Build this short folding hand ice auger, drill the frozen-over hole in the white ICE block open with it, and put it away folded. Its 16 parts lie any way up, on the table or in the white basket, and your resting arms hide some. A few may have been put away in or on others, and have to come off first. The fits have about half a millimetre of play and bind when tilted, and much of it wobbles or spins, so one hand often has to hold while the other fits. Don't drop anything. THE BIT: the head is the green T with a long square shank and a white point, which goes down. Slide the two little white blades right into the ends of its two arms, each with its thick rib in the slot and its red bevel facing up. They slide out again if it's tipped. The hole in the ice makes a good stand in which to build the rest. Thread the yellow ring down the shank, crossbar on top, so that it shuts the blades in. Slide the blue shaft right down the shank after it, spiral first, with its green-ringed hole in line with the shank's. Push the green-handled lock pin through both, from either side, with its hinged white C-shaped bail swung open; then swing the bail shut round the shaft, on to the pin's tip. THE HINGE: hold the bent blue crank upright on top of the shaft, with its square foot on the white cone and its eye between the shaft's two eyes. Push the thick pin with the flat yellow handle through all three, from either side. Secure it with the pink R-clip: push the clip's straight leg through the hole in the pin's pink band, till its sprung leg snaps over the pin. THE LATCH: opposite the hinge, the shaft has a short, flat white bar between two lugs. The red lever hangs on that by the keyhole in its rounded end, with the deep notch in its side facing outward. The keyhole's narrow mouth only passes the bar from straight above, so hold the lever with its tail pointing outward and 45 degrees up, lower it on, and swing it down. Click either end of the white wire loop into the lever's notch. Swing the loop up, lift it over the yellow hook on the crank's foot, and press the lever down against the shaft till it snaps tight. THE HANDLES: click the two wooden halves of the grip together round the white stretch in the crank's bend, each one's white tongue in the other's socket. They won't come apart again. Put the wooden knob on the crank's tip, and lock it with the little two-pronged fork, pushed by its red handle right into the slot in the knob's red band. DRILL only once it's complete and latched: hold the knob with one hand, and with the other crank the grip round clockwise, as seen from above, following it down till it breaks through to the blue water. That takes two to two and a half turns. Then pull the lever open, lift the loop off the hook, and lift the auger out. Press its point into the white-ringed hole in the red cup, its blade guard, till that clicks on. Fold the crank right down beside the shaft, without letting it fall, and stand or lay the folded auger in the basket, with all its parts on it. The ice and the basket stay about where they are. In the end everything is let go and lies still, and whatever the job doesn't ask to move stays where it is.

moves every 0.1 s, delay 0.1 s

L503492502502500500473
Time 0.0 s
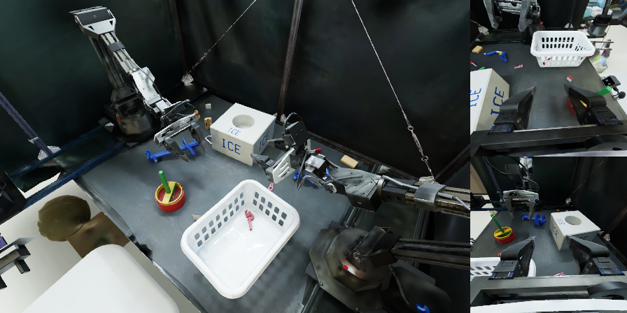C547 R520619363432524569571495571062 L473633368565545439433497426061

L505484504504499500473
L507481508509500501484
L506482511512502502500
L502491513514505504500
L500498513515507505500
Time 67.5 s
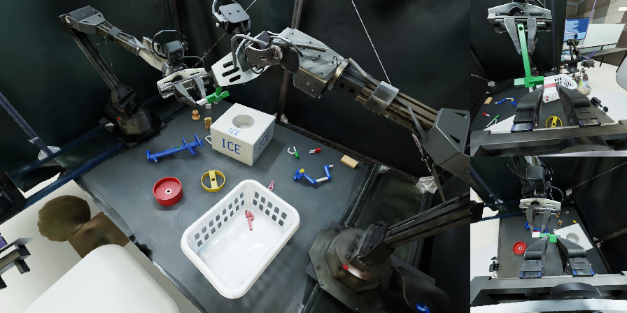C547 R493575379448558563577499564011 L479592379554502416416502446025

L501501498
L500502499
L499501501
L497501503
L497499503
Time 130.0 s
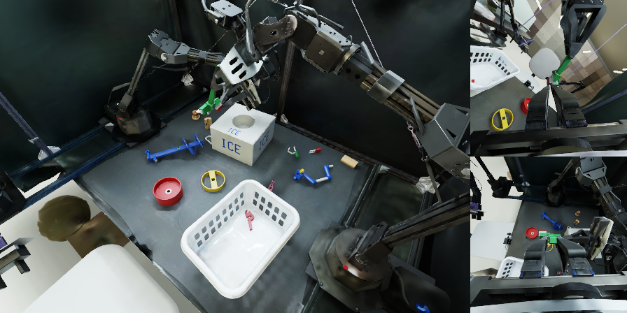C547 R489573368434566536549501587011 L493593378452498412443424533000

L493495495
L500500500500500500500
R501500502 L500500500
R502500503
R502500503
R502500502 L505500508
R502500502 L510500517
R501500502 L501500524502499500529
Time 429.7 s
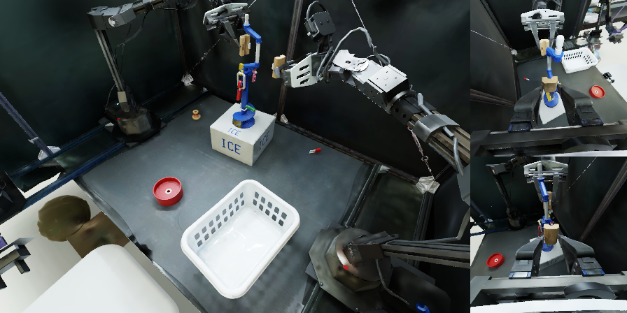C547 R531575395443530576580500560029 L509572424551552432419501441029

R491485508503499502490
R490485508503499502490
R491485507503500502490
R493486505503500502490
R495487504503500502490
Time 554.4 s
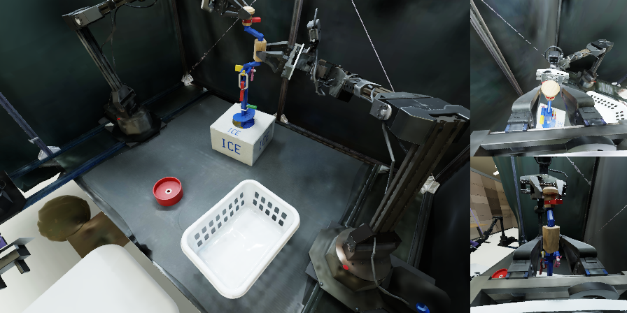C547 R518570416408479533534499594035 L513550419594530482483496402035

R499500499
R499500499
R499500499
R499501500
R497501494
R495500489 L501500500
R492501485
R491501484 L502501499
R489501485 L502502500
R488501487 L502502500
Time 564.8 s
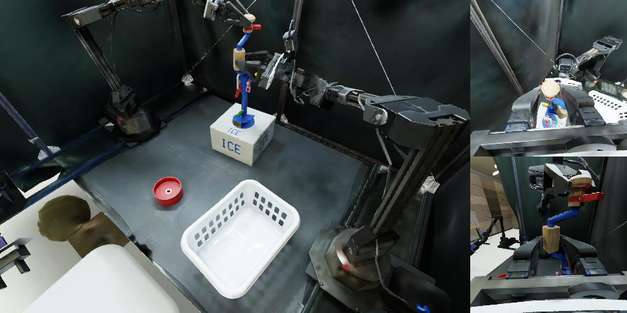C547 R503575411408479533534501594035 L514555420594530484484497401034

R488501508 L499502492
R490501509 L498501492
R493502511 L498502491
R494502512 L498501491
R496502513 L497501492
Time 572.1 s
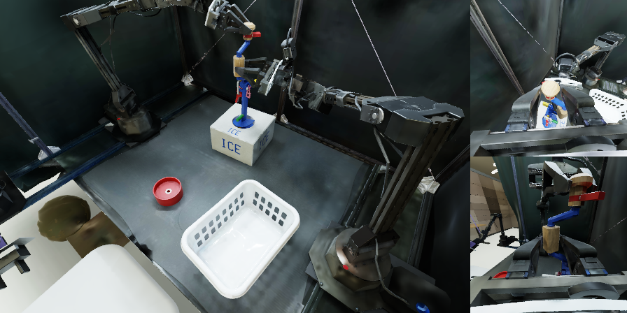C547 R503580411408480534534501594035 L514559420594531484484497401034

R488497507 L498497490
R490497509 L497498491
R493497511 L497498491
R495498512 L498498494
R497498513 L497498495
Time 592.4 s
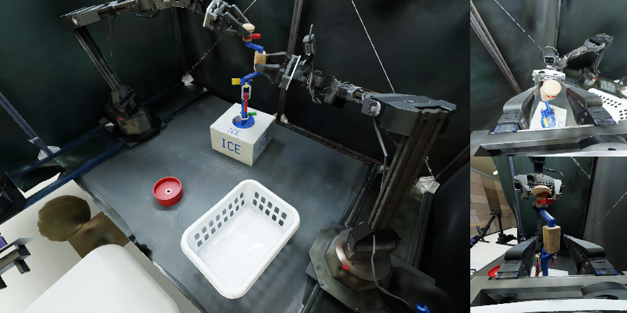C547 R519580419408479533533500594053 L513560419594530482482496402053

hold
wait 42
R509502497 L491497501
R518504494 L483495503
R525506492 L476493505
R528506490 L473494505
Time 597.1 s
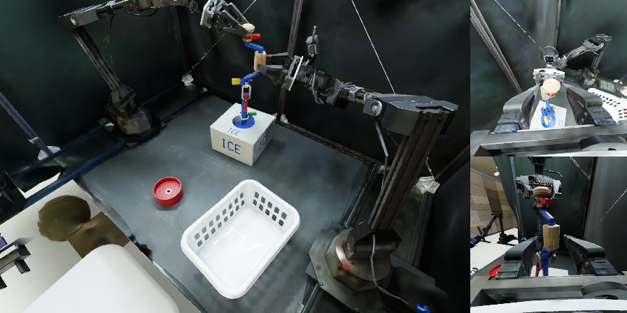C547 R522581419408479532533500594053 L511558419594529482482496402053

R518501481501501500493 L473502502
R509495473501501501493 L473509499500502501500
R499488467503502503495 L481521489498505500500
R493484464504502505500 L489528480497507499500
R490484462503503506500 L494532474496508498500
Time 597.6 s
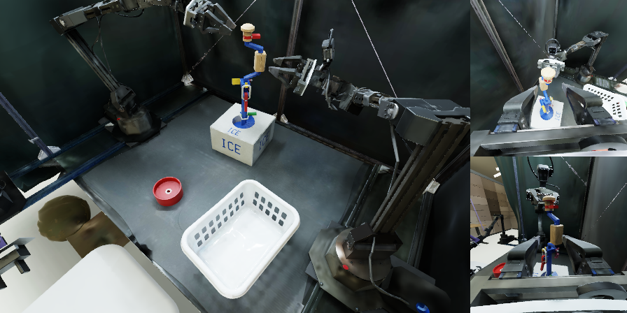C547 R528578410409475534536498593046 L501560419594528479480495402053

R491491474502501504500 L495521481497505498500
R491491477503503505500 L497521480496505497500
R492489475504505508500 L499526476494505496500
R489485470505506510500 L500531471493506496500
R490487474505507510500 L501536472493504496500
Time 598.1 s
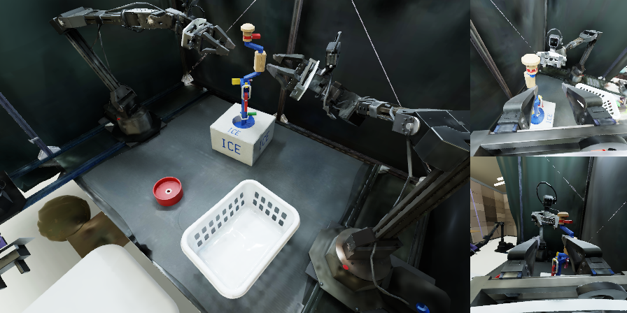C547 R525570397414464537542494591046 L500570409593521469471489405053

R493489480504509511500 L502540475493502496500
R496493486502509510500 L501536479494501496500
R497495491501510509500 L499539484495498497500
R498496494501511509500 L498543490495494498500
R498499497501510508500 L497542493494493500500
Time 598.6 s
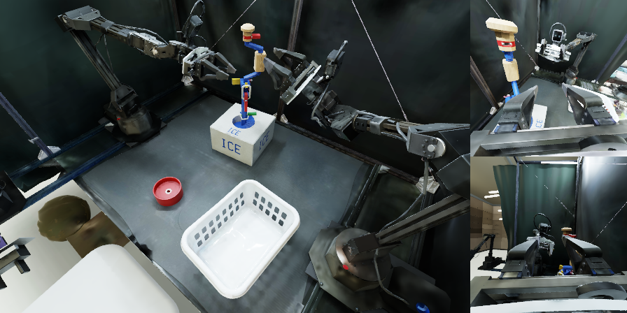C547 R523562389428447545556493583046 L500584399593510465467483407053

R498504500499510507500 L495542501497491500500
R500506503498512507500 L494545506500490500500
R500506503497512507500 L493545508502490500500
R498510505496512506500 L491544512504489501500
R498514507494512505500 L489543517507488501500
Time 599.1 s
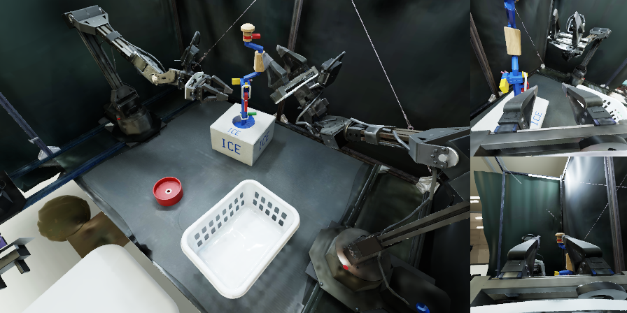C547 R524560389444438556571500571046 L499600400597507479480480404053

R498516508494512504500 L488542518507488501500
R497522510492513502500 L489541521509487501500
R495527512490514501500 L489540524511487502500
R494526510490511500500 L489534522510489502500
R491533510488512499500 L498532523511490502500
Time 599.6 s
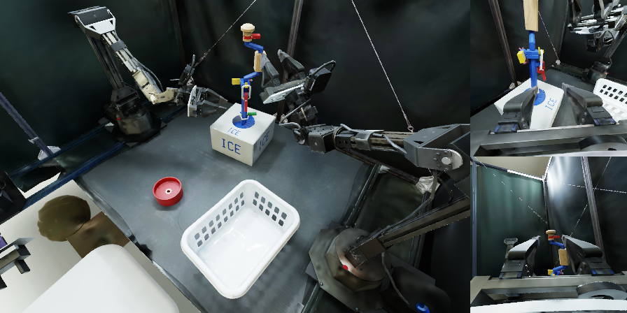C547 R524564393462440570584509554046 L495615409600508499499490401053

R491539511486514497500 L507532525512491503500
R490532507489509497500 L507524519509494503500
R489535505488508496500 L515516515505496502500
R489542506486511494500 L524510510503499501500
R484548503483511492500 L519507507
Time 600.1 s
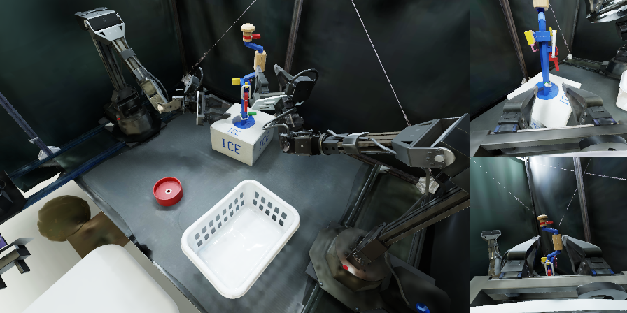C547 R523575396476453585593515534046 L499624416599510509509501400053

R481549500483510491500 L509504504
R485536500488506493500 L502503500
R485534499489505493500 L500502499
R485537499488506491500 L499503499
R484533497489504492500 L499503499
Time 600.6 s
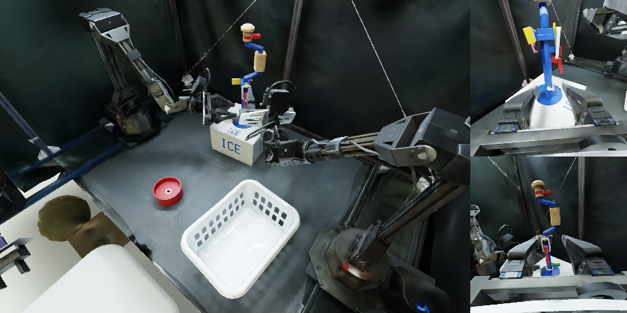C547 R518592397486475596598510517046 L503625417599510510510502400053

R484530501490502492500 L499502500
R486528505491502493500
R486527507492502493500
R487520504494501494500 L499502501
R489511507496499496500
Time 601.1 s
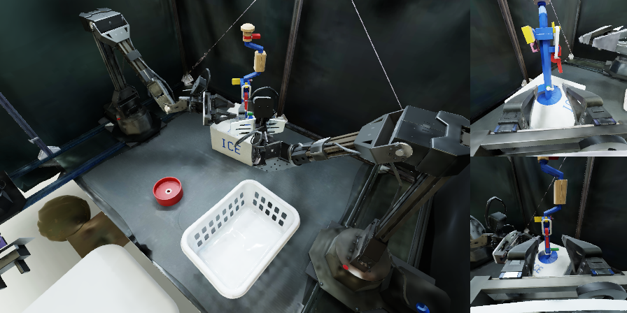C547 R514604398491491599599503510046 L503625417599510509509502400053

R491505509499498497500
R494503511
R496503511
R496501510
R495501510500499498500
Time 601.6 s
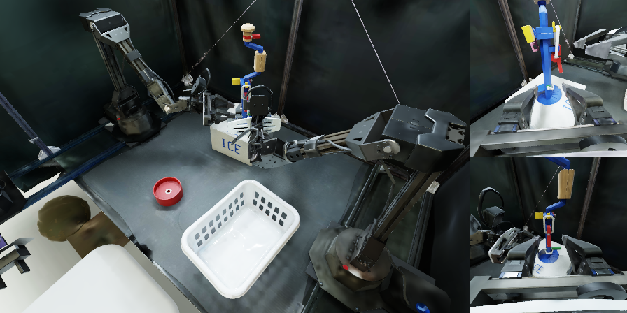C547 R513606402490493599600501510046 L503625417599510509509502400053

R496501510
R495502508
R496501505
R496501503
R496501502
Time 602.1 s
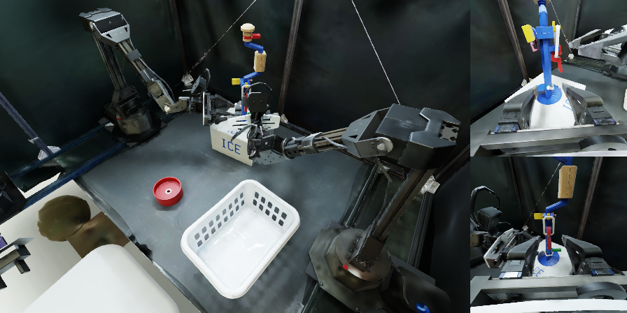C547 R512606404491494599600501509046 L503625417599510509509502400053

R496501501
R496501501
R496500501
R497500501
hold
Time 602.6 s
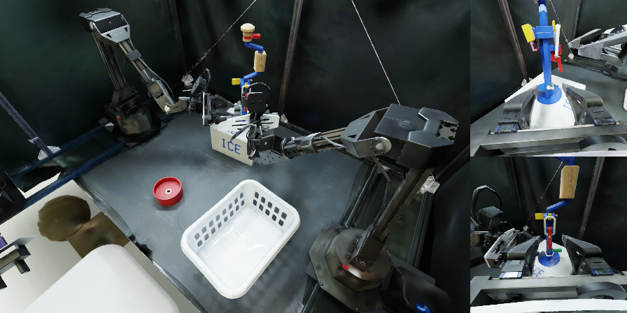C547 R512606405490494599599500510046 L503625417599510509509502400053

hold
hold
hold
hold
hold
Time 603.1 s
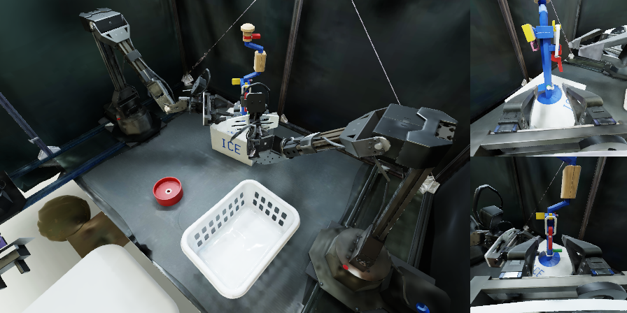C547 R511607405489494599599499511046 L503625417599510509509502400053

hold
hold
hold
hold
hold
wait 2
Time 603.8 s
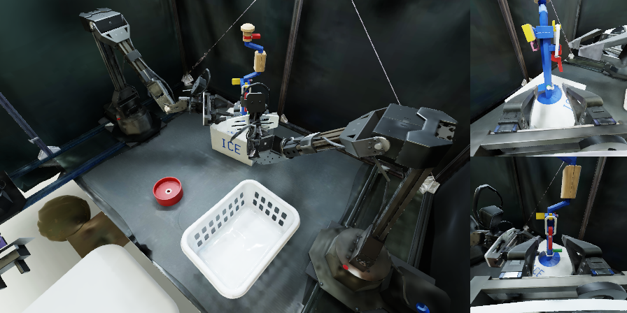C547 R511607405489494599599499511046 L503625417599510509509502400053

hold
hold
hold
hold
hold
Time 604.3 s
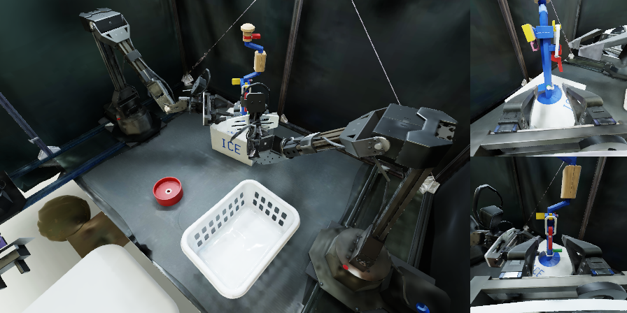C547 R511607405489494599599499511046 L503625417599510509509502400053

hold
hold
hold
hold
hold
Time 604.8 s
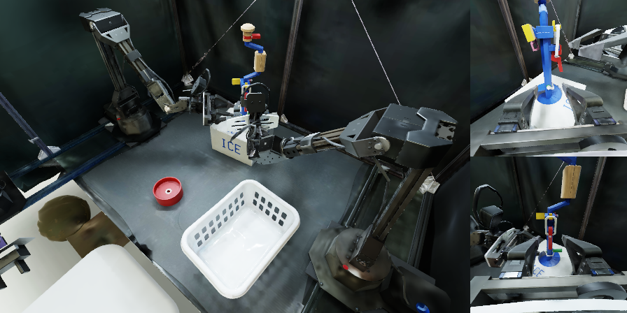C547 R511607405489494599599499511046 L503625417599510509509502400053

hold
hold
hold
hold
hold
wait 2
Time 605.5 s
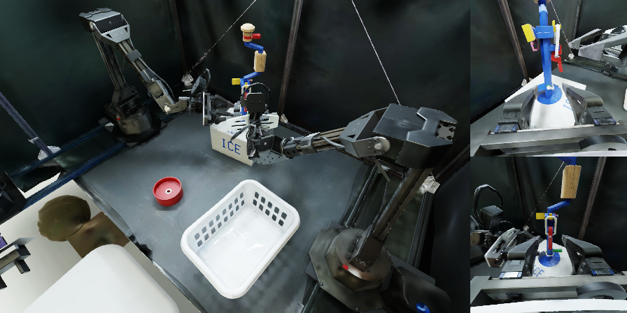C547 R511607405489494599599499511046 L503625417599510509509502400053

hold
hold
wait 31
L507500502500498499500
L513500504499496498500
L518499505499496498500
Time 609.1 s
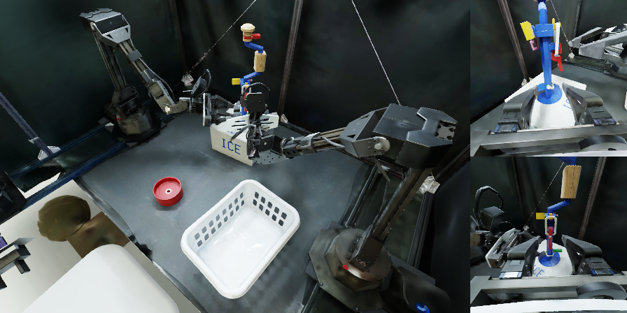C547 R511607405489494599599499511046 L503626417599510510510502401053

L518497505499498498500
L516497504
L510498502
L509497500
L509497499
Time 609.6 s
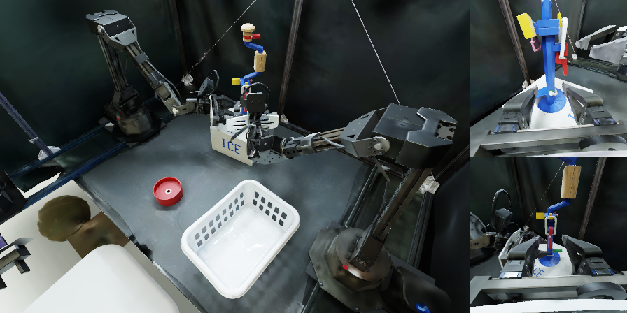C547 R511607405489494599599499511046 L509627419599509512512502401053

L511497500
L511497502
L511497502
L508497501
L505497501
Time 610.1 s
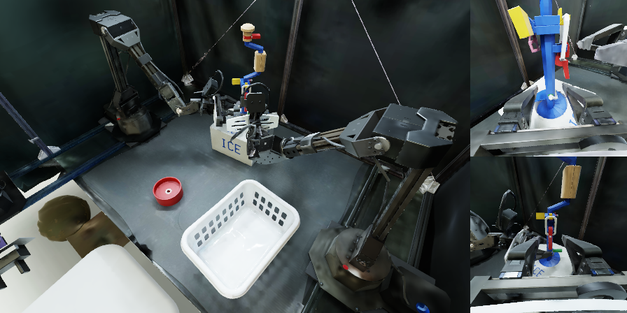C547 R511607405489494599599499511046 L512627419599509512512502401053

L504496499
L503496500
L503496500
L503496500
L502497501
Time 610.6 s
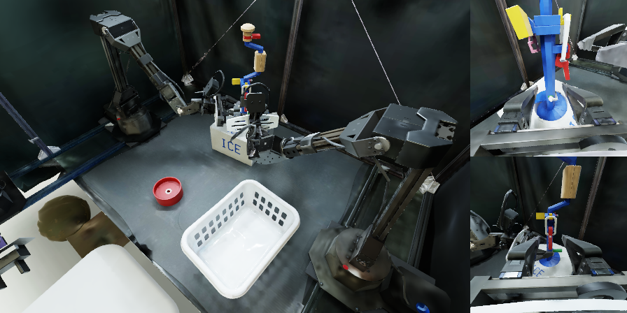C547 R511607405489494599599499511046 L513627419599509512512502401053

L501498500
hold
hold
hold
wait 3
L500499500500500500460
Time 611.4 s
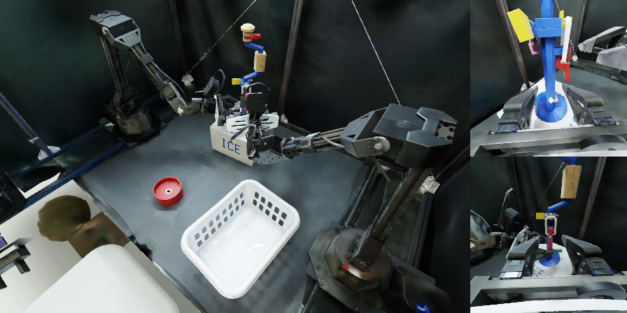C547 R511607405489494599599499511046 L513626419599509512512502401053

L500499500500500500460
L500500500500500500460
L500499500500500500479
L500499500500500500482
L500500500500500500482
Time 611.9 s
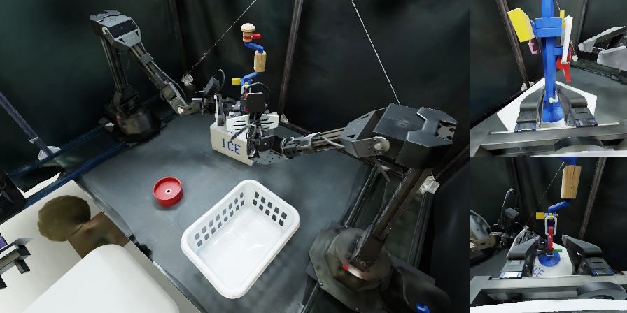C547 R511607405489494599599499511046 L513626419599509513512501401018

L500500500500500500482
hold
hold
hold
hold
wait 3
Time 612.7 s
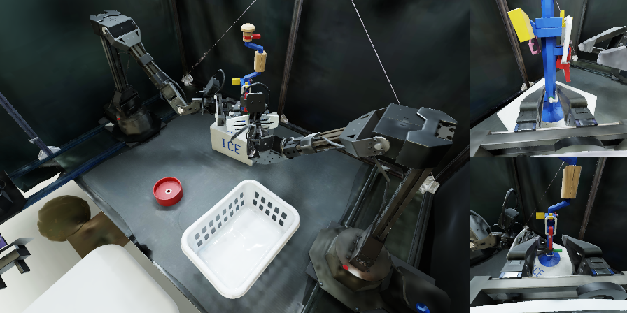C547 R511607405489494599599499511046 L513626419599509513512501401018

hold
hold
hold
hold
hold
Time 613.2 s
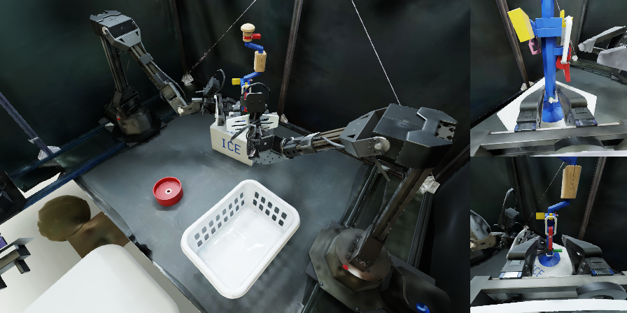C547 R511607405489494599599499511046 L513626419599509513512501401018

hold
hold
hold
hold
hold
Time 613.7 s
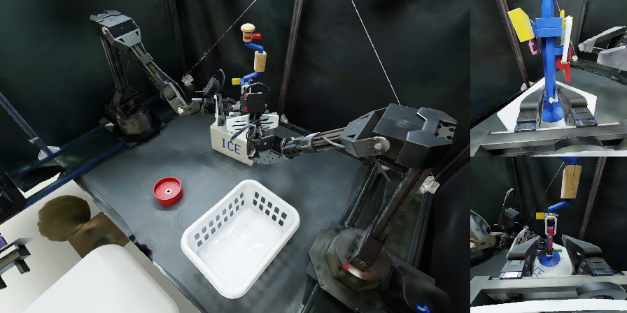C547 R511607405489494599599499511046 L513626419599509513512501401018

hold
hold
hold
hold
hold
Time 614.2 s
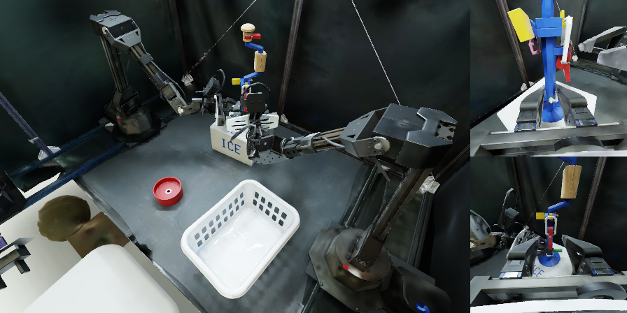C547 R511607405489494599599499511046 L513626419599509513512501401018

hold
hold
hold
hold
hold
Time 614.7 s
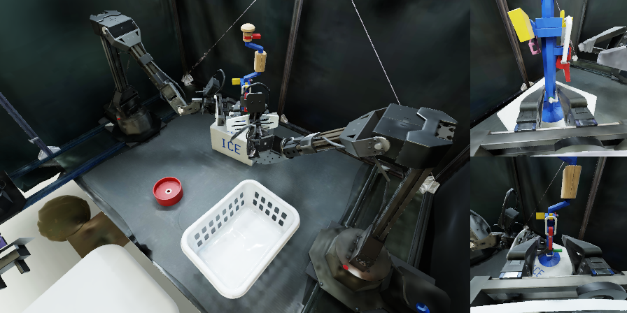C547 R511607405489494599599499511046 L513626419599509513512501401018

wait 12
R499501505
R499500510499499501500
R498501513499498501500
R499500514500498502500
R498500513
R497498512
